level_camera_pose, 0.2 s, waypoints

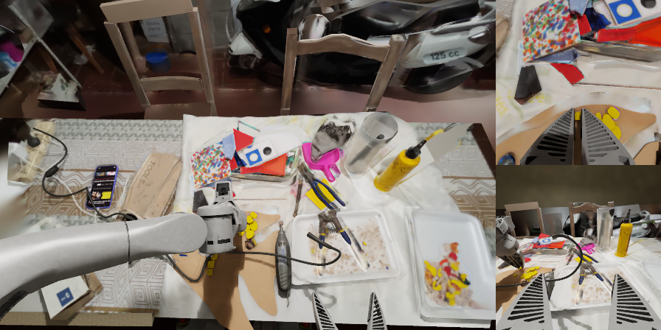R 186 645 25, 1 35 94, 100 3 -2, 119. L -82 781 260, -1 93 37, 100 -1 5, 11. Camera 813, -3 87 49, 100 4 0
R547661256501535594600503498119 L479695315499593537600499505011

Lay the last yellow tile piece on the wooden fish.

L479696314498593538600500505000
